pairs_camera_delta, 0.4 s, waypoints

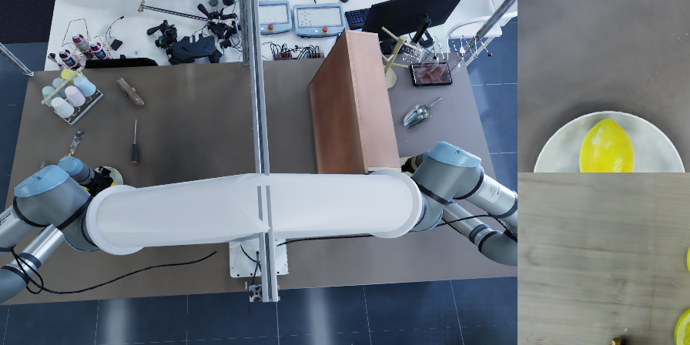R 696 -14 1682, -3 14 99, -97 22 -7, 7. L -712 67 1589, 1 30 95, -46 85 -27, 87. Camera 1633, 0 -31 -95

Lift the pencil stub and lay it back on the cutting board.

R: position x=+0 y=-7 z=-24 rotation rx=-0.1 ry=+0.0 rz=+0.0 grip=-7 | L: position x=+0 y=+0 z=+0 rotation rx=-0.2 ry=-0.3 rz=-0.3 grip=-1
